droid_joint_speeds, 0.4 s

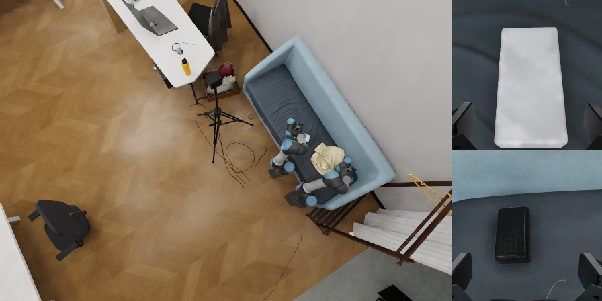R joints -179 -64 112 -142 -127 90, 559 -214 586, 6 -60 -80, -100 -2 -6, 85. L joints -142 -74 126 -141 -129 91, 374 479 599, 39 -50 -78, -79 -61 0, 85. Camera -713 368 3077, 9 15 -98, 86 -52 0

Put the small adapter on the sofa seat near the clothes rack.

done
